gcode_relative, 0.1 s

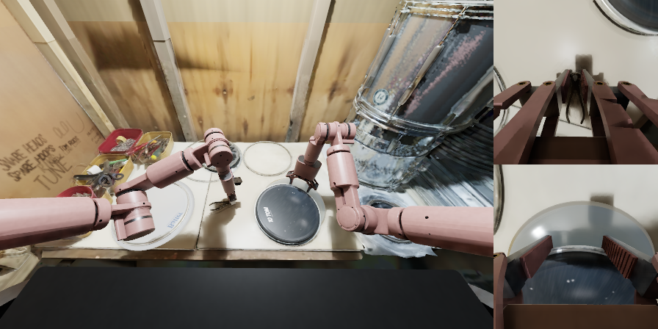R 513 -238 10, 7 -4 -100, -54 -84 -1, 72. L 437 63 30, 2 -9 -100, -93 -37 1, 17. Base. Camera 59 1 643, 69 0 -73, 1 -100 0

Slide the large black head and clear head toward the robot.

T1 G91 G1 X-7.1 Y8.3 Z0.2 A0.2 B0.2 C1.0 S72.0
T2 G91 G1 X-1.6 Y-0.1 Z-3.8 A0.0 B0.2 C-0.1 S44.6
